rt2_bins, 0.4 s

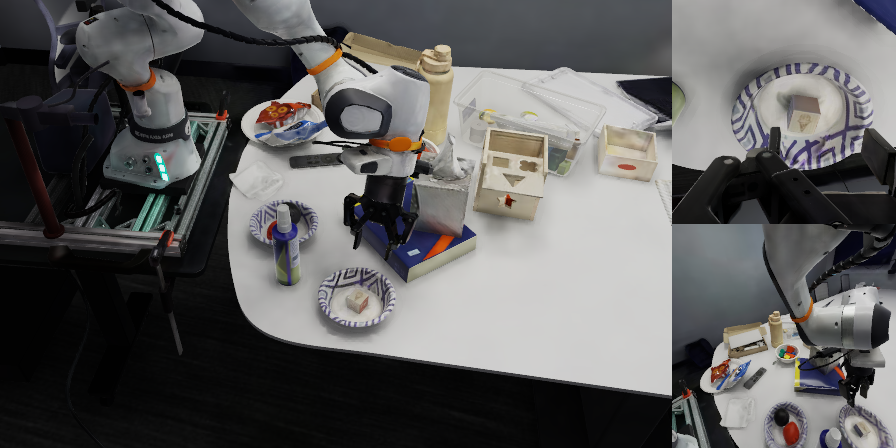R 491 -290 117, -13 -30 -95, 94 -34 -2, 61. Camera 505 -1120 969, -7 72 -69, 99 10 0

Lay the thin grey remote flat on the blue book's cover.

0 116 165 142 140 137 171 78
